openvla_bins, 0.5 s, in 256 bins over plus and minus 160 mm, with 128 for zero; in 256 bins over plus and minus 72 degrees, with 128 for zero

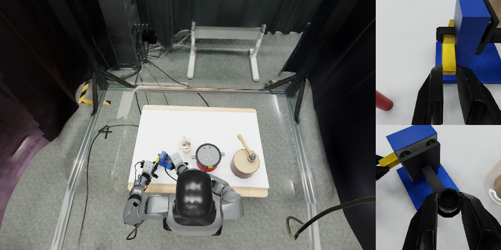R -79 205 1182, -44 -25 86, 83 -49 28, 21. L -184 221 1200, 39 -52 77, 91 36 -21, 13. Camera 1224, 0 -50 -87

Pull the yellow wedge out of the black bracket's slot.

127 129 127 128 127 128 0 121 140 123 128 128 128 0
